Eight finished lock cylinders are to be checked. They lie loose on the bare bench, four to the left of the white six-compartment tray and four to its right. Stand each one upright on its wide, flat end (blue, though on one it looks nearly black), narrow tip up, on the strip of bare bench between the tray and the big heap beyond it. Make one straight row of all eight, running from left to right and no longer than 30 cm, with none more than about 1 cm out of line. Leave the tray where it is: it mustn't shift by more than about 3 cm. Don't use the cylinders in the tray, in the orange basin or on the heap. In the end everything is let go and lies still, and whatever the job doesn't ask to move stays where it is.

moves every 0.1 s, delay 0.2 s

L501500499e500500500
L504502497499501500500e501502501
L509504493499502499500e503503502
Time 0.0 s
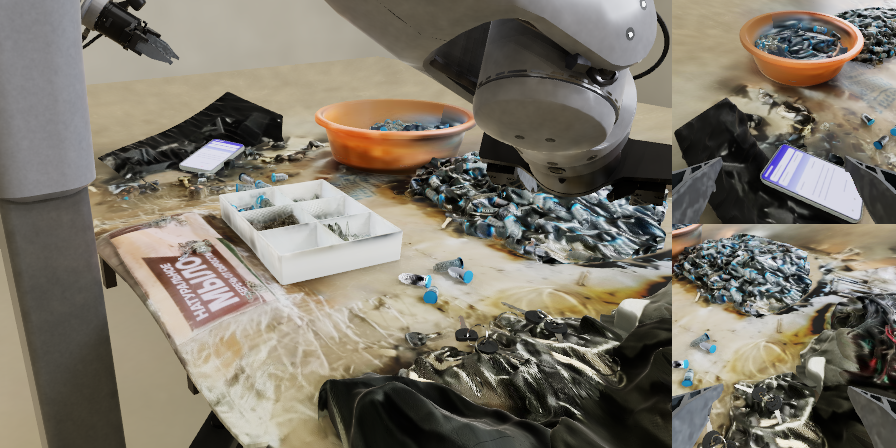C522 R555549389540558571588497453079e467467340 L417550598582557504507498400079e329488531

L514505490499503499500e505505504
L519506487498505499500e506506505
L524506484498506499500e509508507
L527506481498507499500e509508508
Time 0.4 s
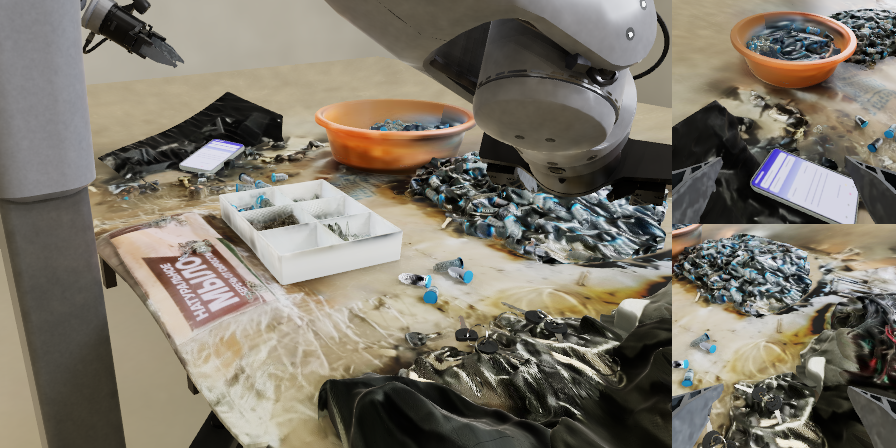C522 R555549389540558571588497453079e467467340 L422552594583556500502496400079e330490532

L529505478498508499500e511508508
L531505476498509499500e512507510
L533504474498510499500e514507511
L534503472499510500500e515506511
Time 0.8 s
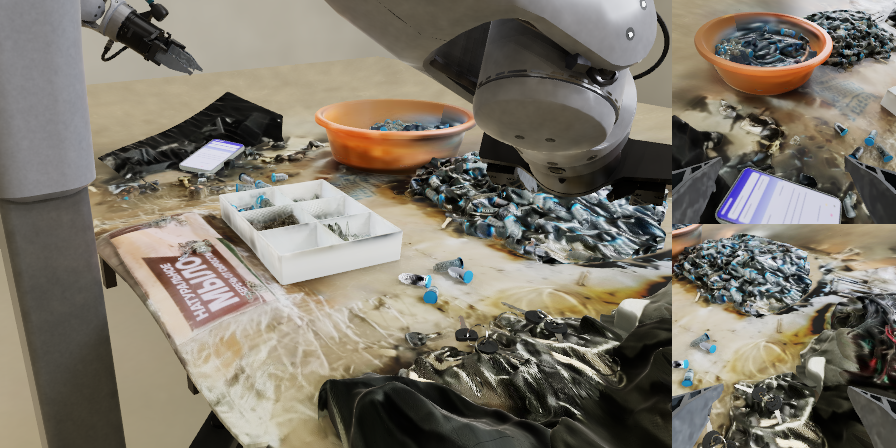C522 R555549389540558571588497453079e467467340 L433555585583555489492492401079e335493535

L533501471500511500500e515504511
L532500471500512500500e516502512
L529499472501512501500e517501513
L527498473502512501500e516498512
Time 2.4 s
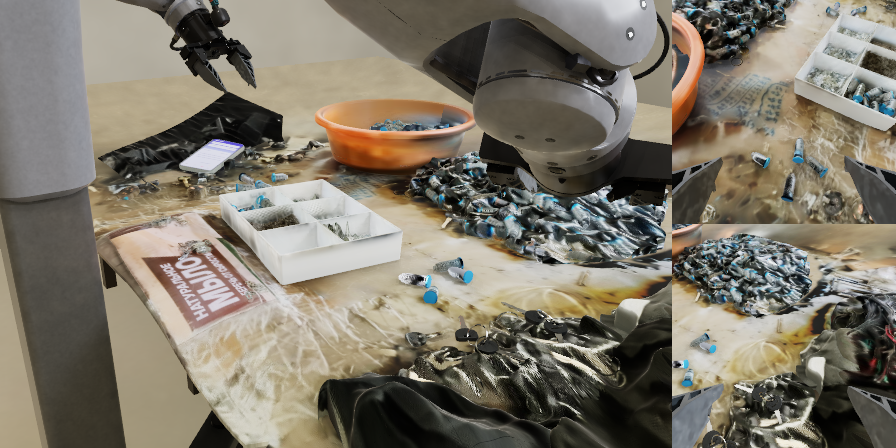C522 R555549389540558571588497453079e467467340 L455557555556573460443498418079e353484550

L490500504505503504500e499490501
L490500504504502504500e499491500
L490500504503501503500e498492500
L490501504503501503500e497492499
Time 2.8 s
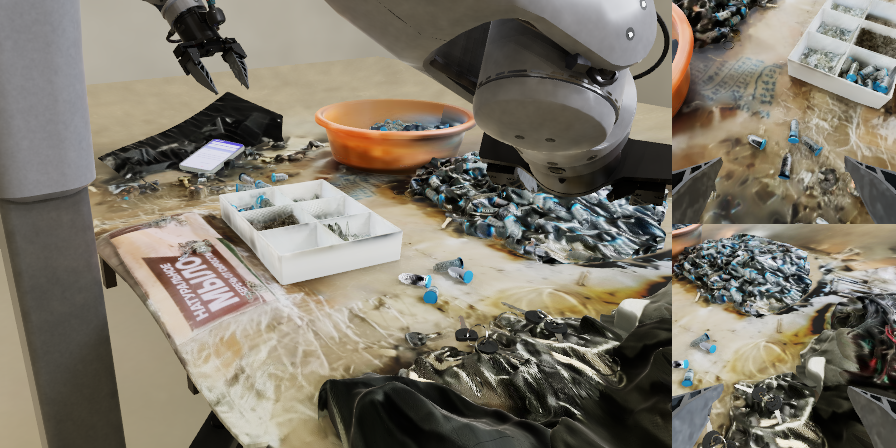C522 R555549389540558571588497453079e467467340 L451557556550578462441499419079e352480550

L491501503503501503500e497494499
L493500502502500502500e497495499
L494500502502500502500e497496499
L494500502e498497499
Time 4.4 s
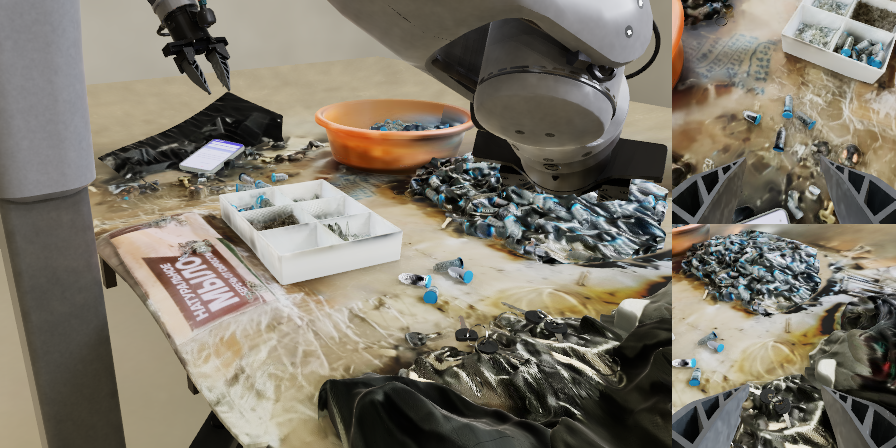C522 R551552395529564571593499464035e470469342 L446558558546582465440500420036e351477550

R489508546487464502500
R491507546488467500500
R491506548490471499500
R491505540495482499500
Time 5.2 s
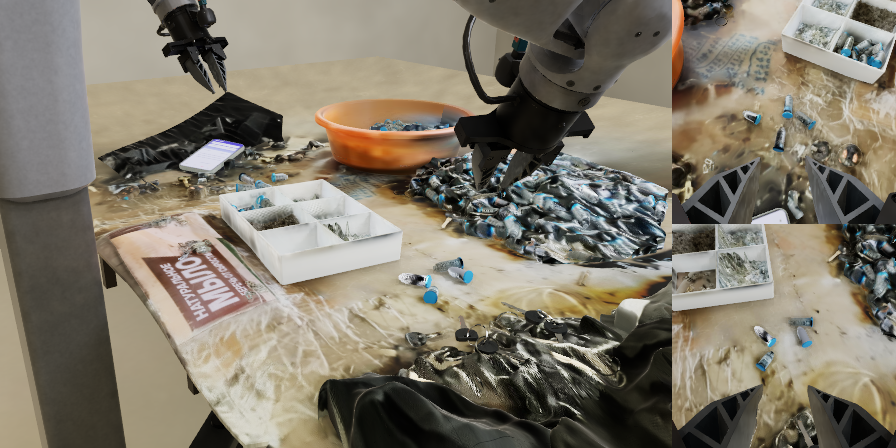C522 R542558423483582555596500529028e487481355 L446558558546582465440500420029e351477550

hold
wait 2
R499503501499499500500 L503506498503501504500
R497506504 L506512496506501508500
R494510508494495498500 L511516492511503515500
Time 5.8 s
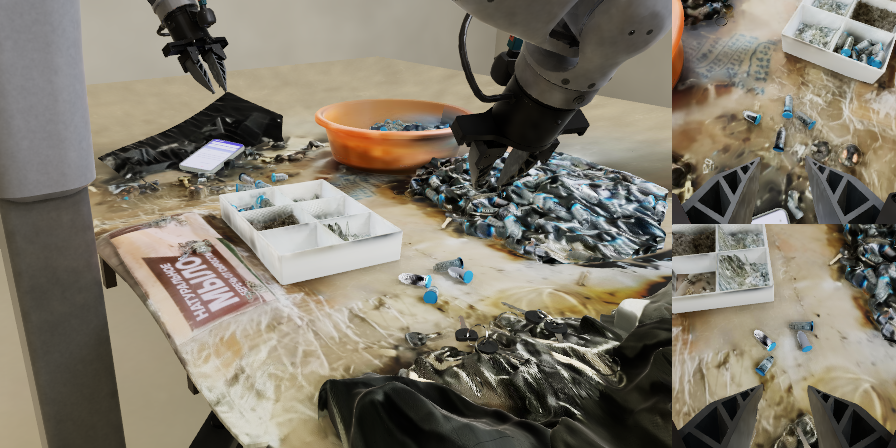C522 R542558423483582554595500530028e488482355 L446559558544583467440500420029e353478551

R491513510489492497500 L511519491516504521500
R490510514489490496500 L514517488518506522500
R491510514489489495500 L514516488519506523500
R492509513489489495500 L513513489517505520500
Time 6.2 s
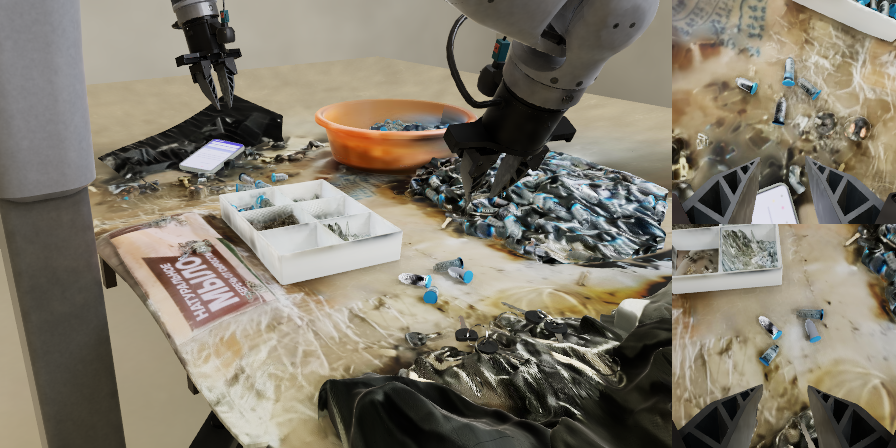C522 R540563425483589541593500538028e490483358 L448567556517597486438500422029e365480554

R491509513489489495500 L512511491514505516500
R492509513489489494500 L507508496509503510500
R491509513489489493500 L505505497506502506500
R491508513490489493500 L503504500505501505500
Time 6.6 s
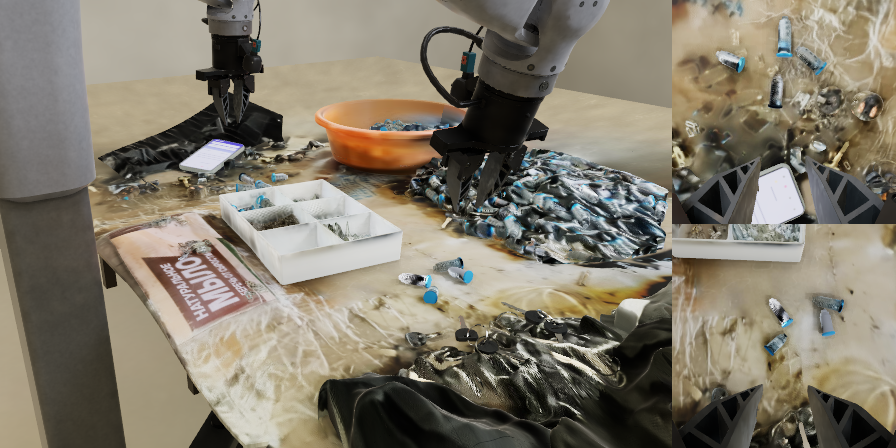C522 R537568429487597520585500552028e494484362 L452572553492600506433500425029e384482557

R491508512490489493500 L503504499505501506500
R492509511489490492500 L503503499505501505500
R491509512490489492500 L503503499504501504500
R491509513490489492500 L502503500505501504500
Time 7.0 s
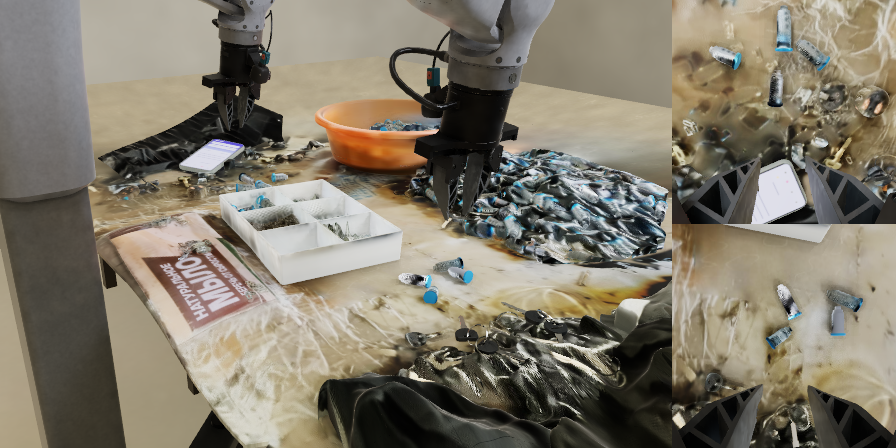C522 R535572432498600503577500563028e497485367 L452574553485598512432499426029e393479556

R491509512490489492500 L503503501506500505500e542455492
R491509513491489491500 L503501504510501508500e554453483
R491509512491489491500 L504501507512503509500
R490509511491489491500e510497519 L505504505512504510500
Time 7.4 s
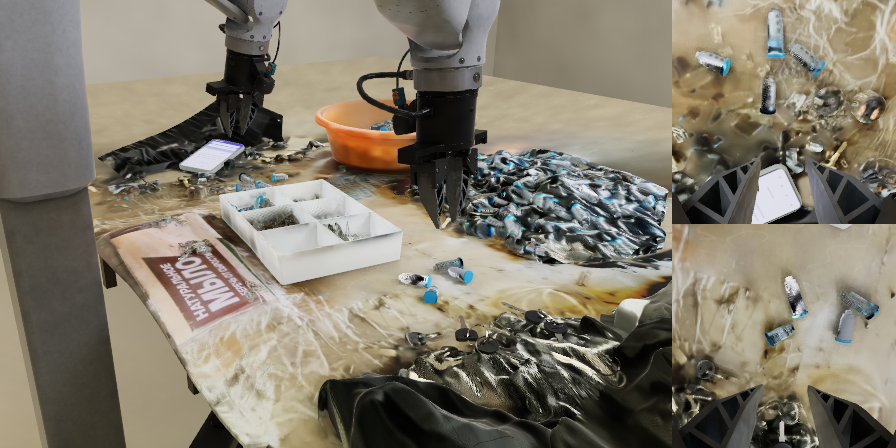C522 R533575434510599491569500573028e499486373 L453576551478596517433498426029e405471553

R491510512492489490500e510496521 L505506501511503510500
R493509512493489489500 L506506501512503510500
R492510513493489490500 L507507501512503510500
R490512512493490490500 L507508501512503511500
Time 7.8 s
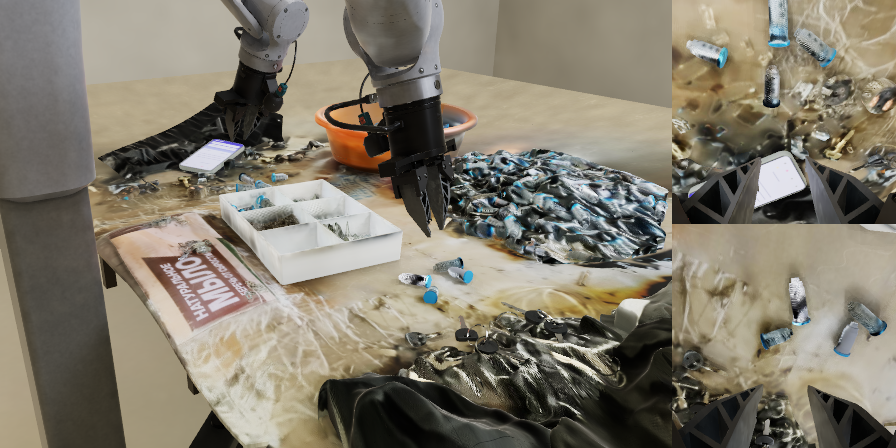C522 R531579438527594482558499582028e502487380 L454578551466589531431499428029e426464541

R489513512493490490500 L506510498512503511500
R489516511495492494500e506502527 L506513497512503511500
R489518510497494496500e505503525 L506515497511504510500
R497513507498497497500 L506519497507503506500
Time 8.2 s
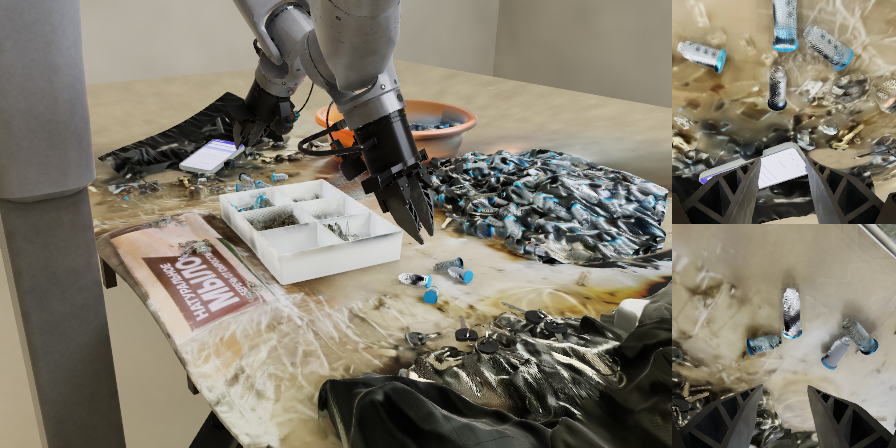C522 R527584441542588478547500588028e505488388 L456581550454577545429499429029e442468525

R497511505 L504521497503501503500
R498507502 L501513499e506514485
R497503501 L500506499e504504489
L502499501
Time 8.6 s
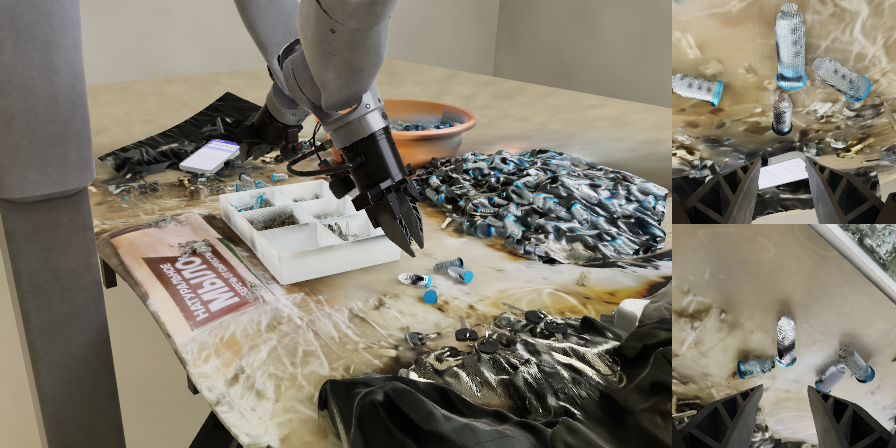C522 R527588443545586477545500589028e505489393 L458588549451571550428499430029e448477515

hold
hold
hold
hold
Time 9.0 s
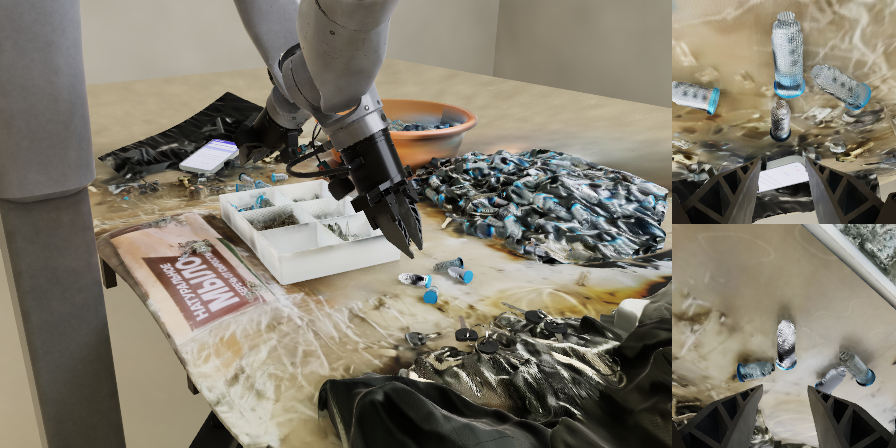C522 R526588443545587477545500589028e505490393 L458588549451571551428499431029e449478513

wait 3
R500503500 L500503500
R500505500 L501505500
R500505500 L500506500
R500504500 L499506500e503504490
R500504500 L499506500e504504489
R500505500 L500505502
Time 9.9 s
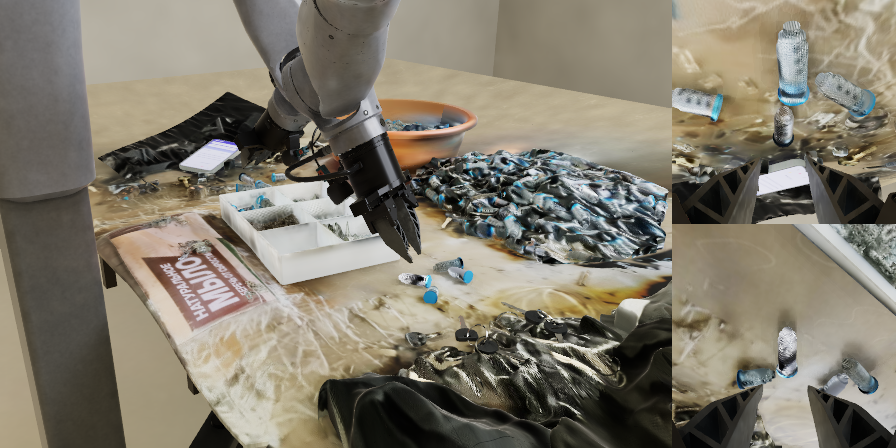C522 R526590443545587477545500589028e505491394 L458590549451571550428499430029e449479512

R500506500 L500506501
R499505500 L499507500
R499505501 L499507500
R500506501 L499507500e502506492
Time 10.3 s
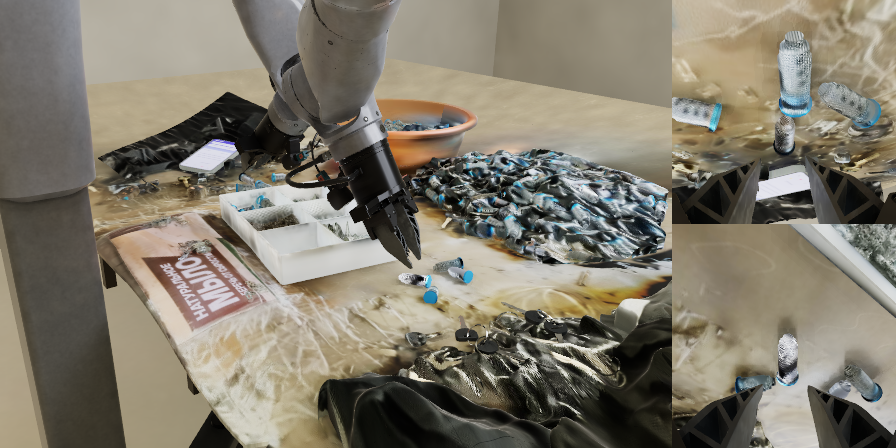C522 R526592443545587477545500589028e505492394 L459592550451571551428500431029e450481509

R500506500 L499507500e502506491
R500505500 L500505501
R500504501 L500506500
R500505501 L499507500
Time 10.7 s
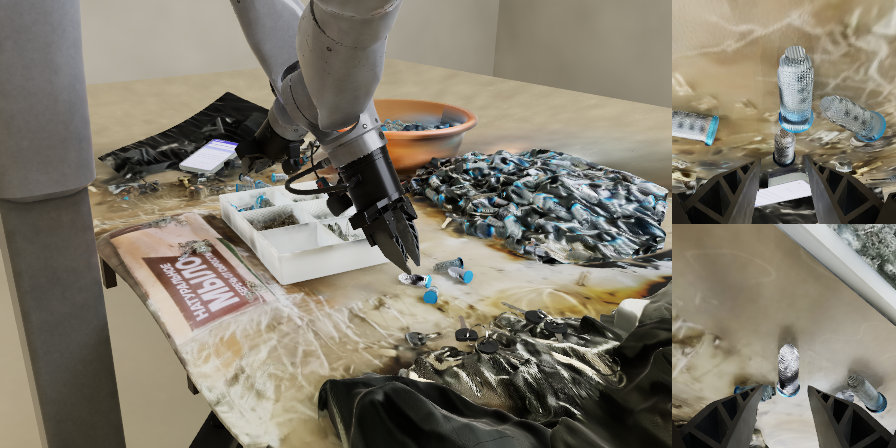C522 R526594443545587477545500589028e505493395 L459594550451571551428500431029e450483508

R500505501 L499507500
R500504501 L499505500
R501503501 L499505500
R501504501 L499506500
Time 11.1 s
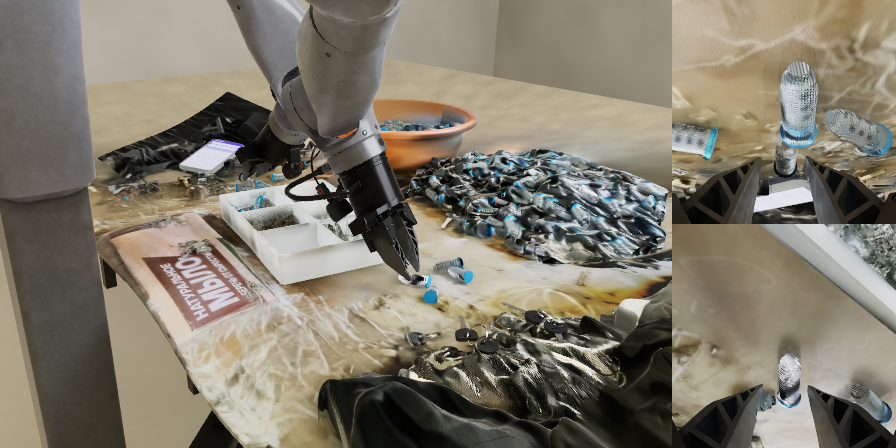C522 R526596443545587477545500589028e505494396 L459595550451571551428500431029e450485507

R500504501 L498506499
R500504501 L498505499
R500503501 L499505500e501504494
R500503501 L499505500e501504494
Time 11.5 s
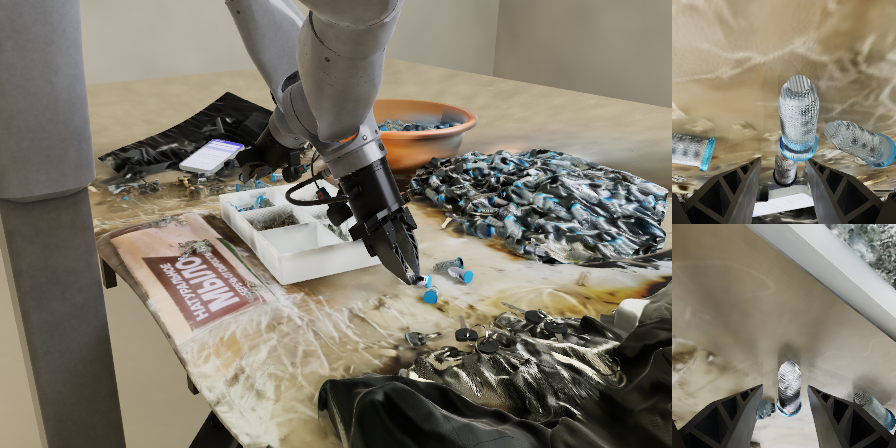C522 R526598443545587477545500589028e504495396 L459597550451571551428500431029e450487507

R500503502 L500504501
R500503501 L499504500
R500503501 L499504500
R500503501 L499505500
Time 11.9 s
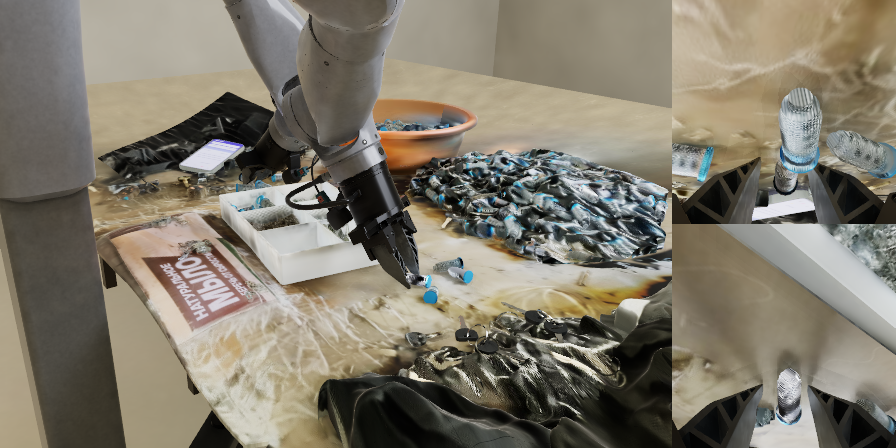C522 R526599443545587477545500589028e504496396 L459598550451571551428500431029e450488506

R500504501 L499505500
R500500500 L500500500
R500500500 L500500500500500500500
hold
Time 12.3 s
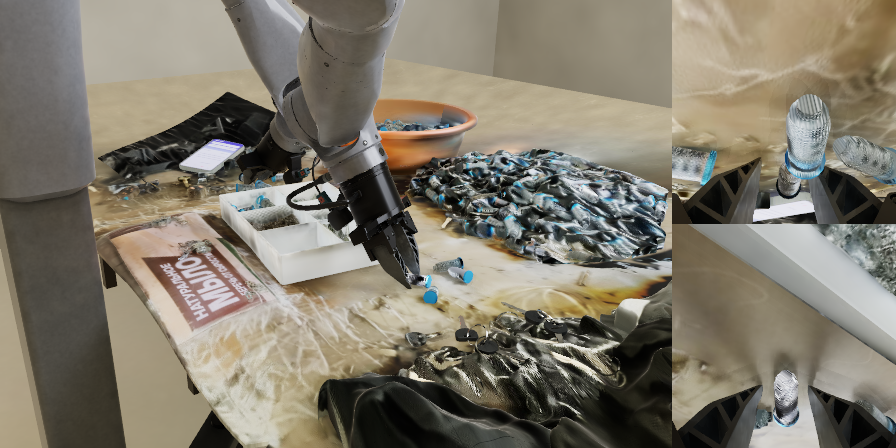C522 R526599443544587477545500589028e504496397 L459599550451570551428500431028e450489506

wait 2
R502498499500501500500 L498500499
R502496499 L497499499
R503496499500501499472 L497499498499500500473
R502498500500500499472 L499499499499500500473
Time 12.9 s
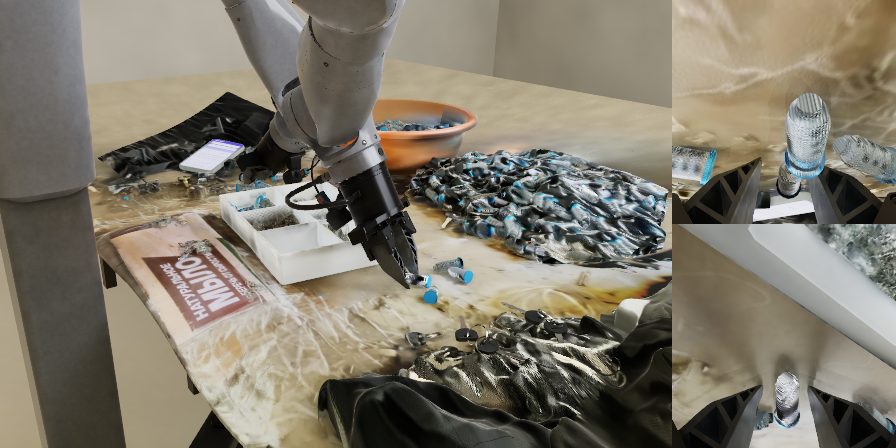C522 R526598443544587477546500589021e504496397 L458598550451570551428500431022e450488506

R502499500500500500485 L499500500499500500485
R501499501501500500486 L499500500500500500486
R501499501501500500486 L500500500500500500486
hold
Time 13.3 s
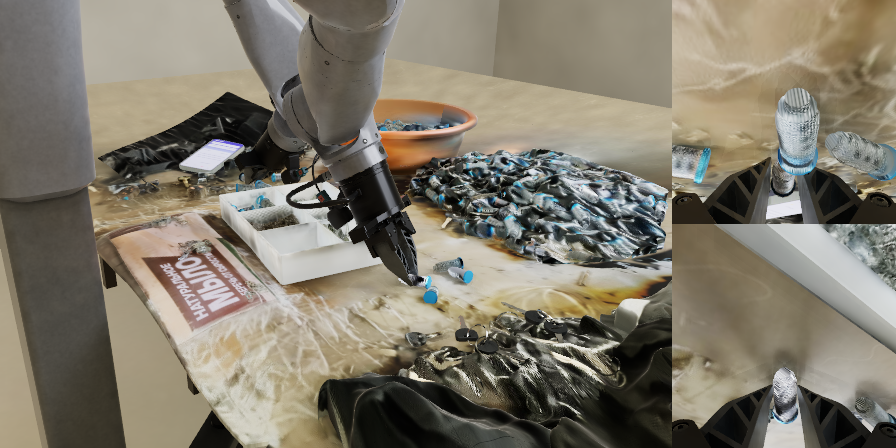C522 R526598443544587477546500589015e504496396 L458598550451571551427500431015e450487506

hold
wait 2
R501490501500500500506 L503489499500500500506
R502481502 L505479499
R507470512503503505500 L522469492495501495500
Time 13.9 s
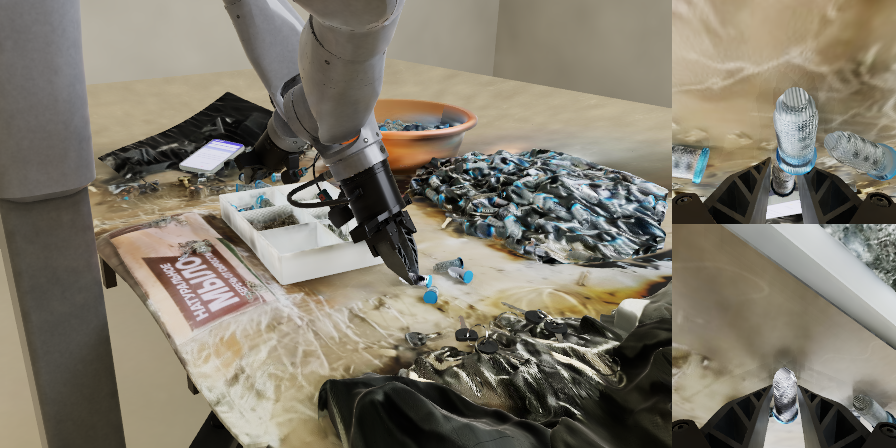C522 R526596443544587477546500589015e505494395 L459596550451571551428500431015e451483506

R511463520507505511500 L535466486490501490500
R516466528513510517500 L546469483484500484500
R516475529516514522500 L546477481480500481500
R515483530519516524500 L544483479477500478500
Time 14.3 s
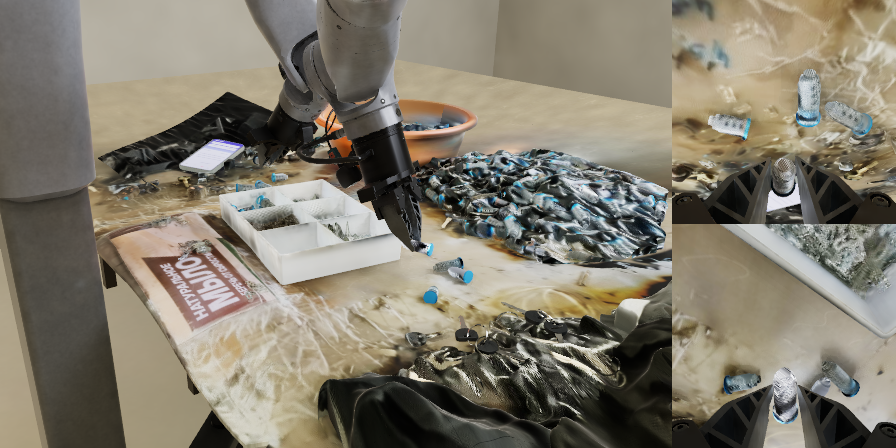C522 R528584452522596485554501584015e505490393 L473585543465586537426499432015e449470510

R511489531520516524500 L543486476476500478500e479473538
R508495530521516523500e499507504 L541490475475500478500
R505497533522515522500e498511507 L541493473473500477500
R504500534523515520500 L538496472473500477500
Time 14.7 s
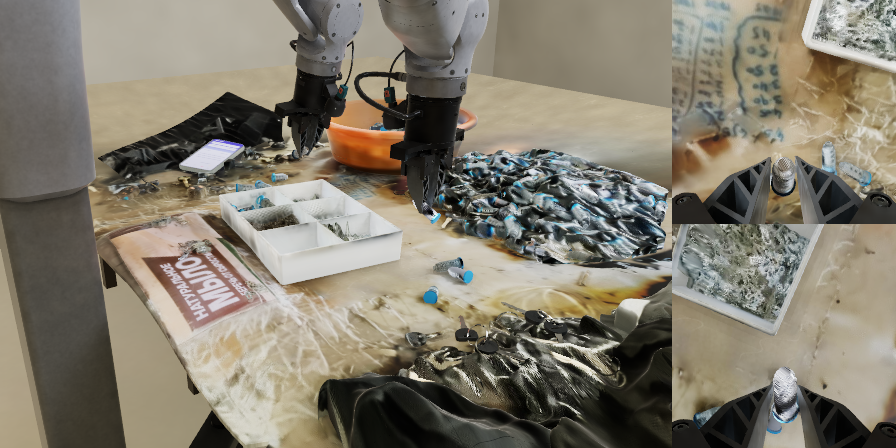C522 R531579466486598514571500570015e505492393 L492580533496600504425500434015e443461522

R501503536524515520500 L538498472474500477500
R497508535523514519500 L535504469473500478500
R495510537523514517500 L534506469473500479500
R491516539522512514500 L532512467475500480500
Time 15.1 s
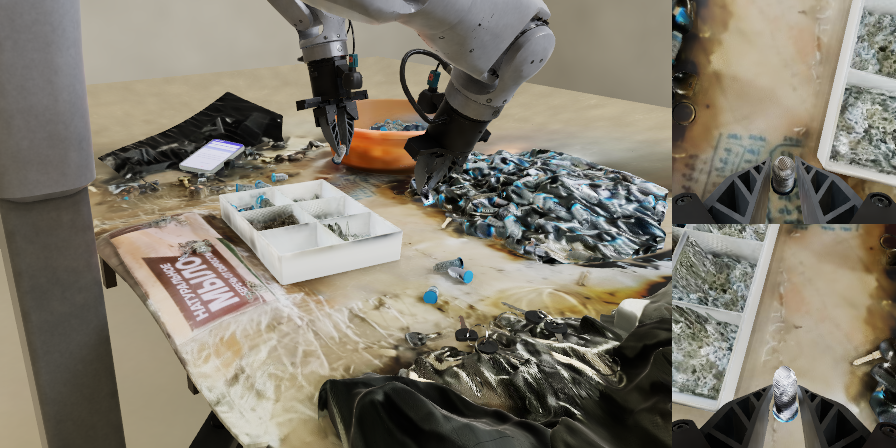C522 R532578479469583547583499556015e503499396 L507579522526592471424501435015e437466532

R489521540521511512500 L532517466476499481500
R488526533513506508500 L524525469483500488500e500560491
R488530525505503505500 L518531474490500494500
R491521518502501503500 L512526480495499497500
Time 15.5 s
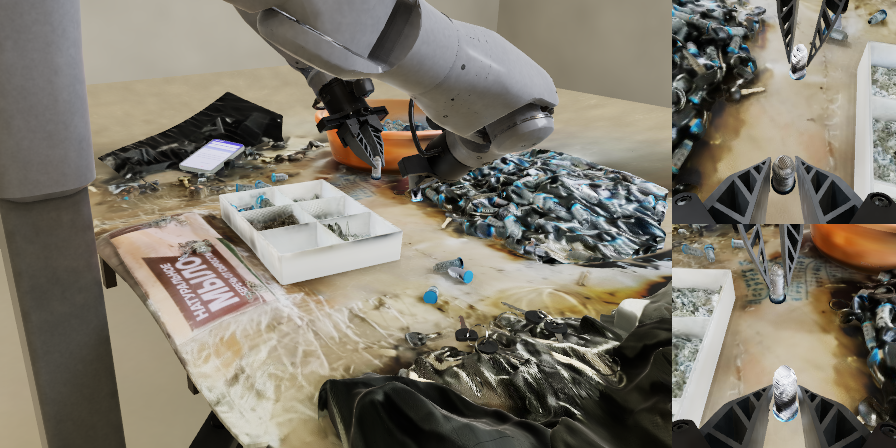C522 R530585493467561572590499543015e499509404 L520584510547569445423501436015e435483534

R493515511 L505522488
R497507505 L501511496
R497503503 L500504497
R498501501
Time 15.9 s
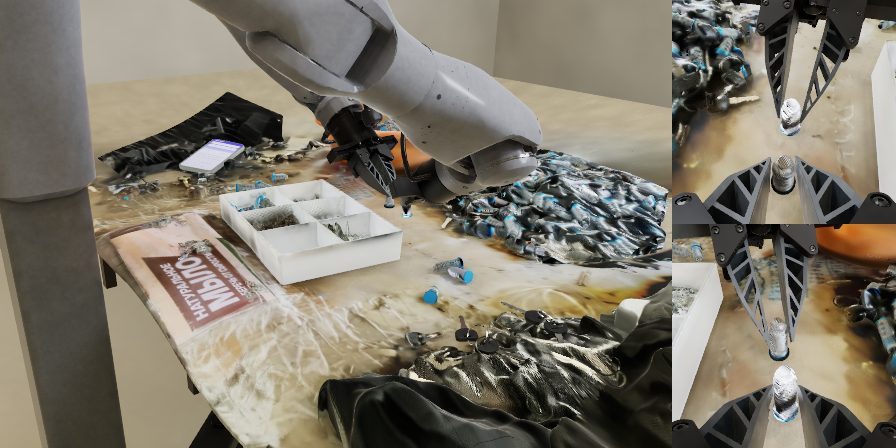C522 R528591498466559573591500542015e496513413 L524591505549566443424500435015e436496529

R498501501 L500501498
R498500501 L499501499
R498500501 L499501498
L499501499
hold
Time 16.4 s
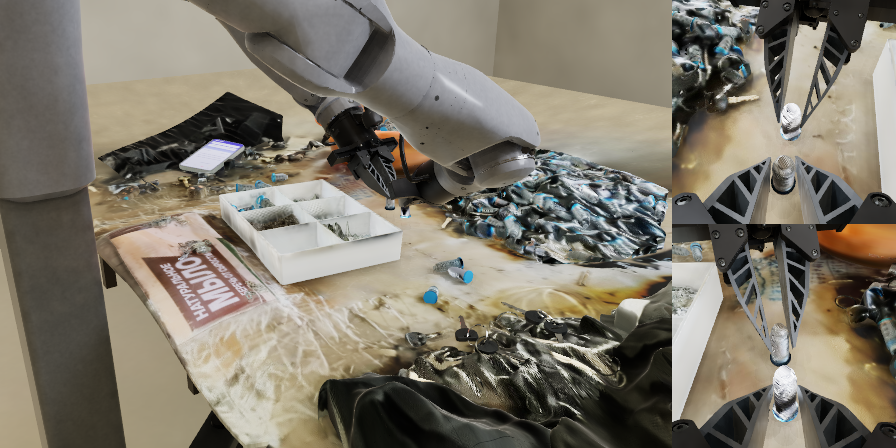C522 R527591498466559573591500542015e495514413 L524591505549566443424501435015e436497528

hold
R500504500500500500508 L500503500500501500508
R500507500 L500506500
R498507501 L501507500
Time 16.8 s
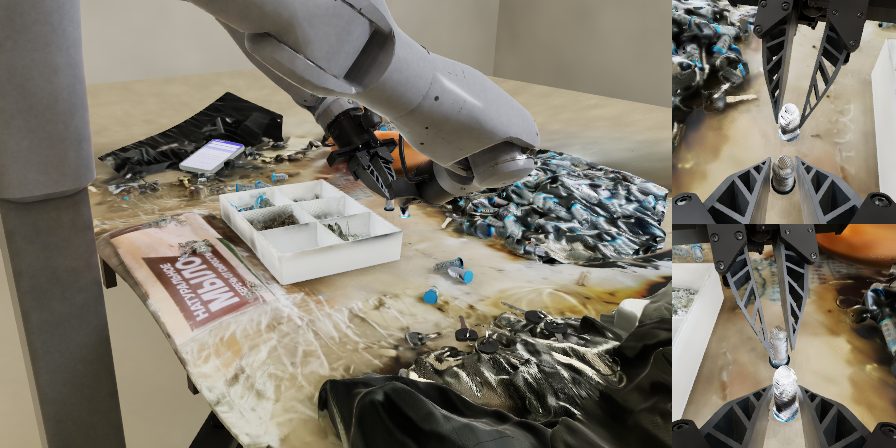C522 R528592498466559573591500542015e495514414 L524592504549566442423500436015e436497528

R498505502 L500506499
R499503501 L500504500
R499502502 L500502500
R499500502500499500514 L501501500500500500514
